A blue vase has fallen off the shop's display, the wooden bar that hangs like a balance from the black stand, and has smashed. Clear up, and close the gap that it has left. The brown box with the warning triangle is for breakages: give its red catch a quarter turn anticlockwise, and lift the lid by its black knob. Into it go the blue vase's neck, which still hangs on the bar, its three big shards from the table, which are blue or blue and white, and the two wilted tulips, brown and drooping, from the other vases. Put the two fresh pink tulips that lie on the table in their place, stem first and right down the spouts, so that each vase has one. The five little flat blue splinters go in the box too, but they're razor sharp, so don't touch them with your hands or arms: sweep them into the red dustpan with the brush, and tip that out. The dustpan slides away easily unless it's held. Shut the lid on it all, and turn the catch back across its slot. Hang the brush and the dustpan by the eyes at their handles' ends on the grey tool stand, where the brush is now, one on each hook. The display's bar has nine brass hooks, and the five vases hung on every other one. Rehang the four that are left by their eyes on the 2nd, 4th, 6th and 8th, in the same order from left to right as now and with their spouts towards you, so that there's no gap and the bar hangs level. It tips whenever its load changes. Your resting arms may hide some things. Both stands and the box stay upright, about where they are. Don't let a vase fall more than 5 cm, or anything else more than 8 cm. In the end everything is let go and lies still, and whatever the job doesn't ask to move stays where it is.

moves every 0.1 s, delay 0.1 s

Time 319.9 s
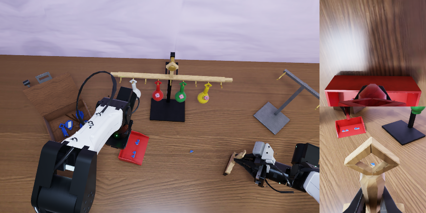C561 R564682304418534546550504587014 L470702325490599503526500597014

R500484500507500504490 L499503499
R500485500507500504490 L499503499
R499488499505500503490 L500503499
R499492499504499502490 L500503499
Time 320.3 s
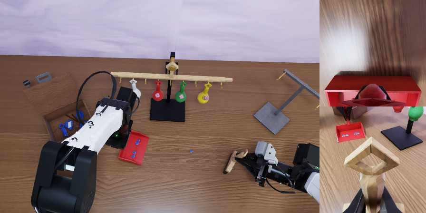C561 R564679304417529547550501587014 L470702325490599503526500597014

R499497499 L500503499
L499503499
L500503499
R500502500 L500503499
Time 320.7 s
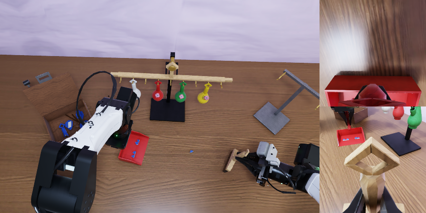C561 R564677304416527547549499587014 L470702325490599503526500597014

R500502500 L499503499
R500502500 L499503499
R500502500 L500503499
R500502500 L500503499
L500503499
R500502500 L499503499
L500503499
L499503499
L500503499
L500503499
L500503499
L499503499
R487505505499496499490 L499503499
R475509510499492499490 L500503499
R465514516500488499490 L500503499
R463516519500488499490 L500503499
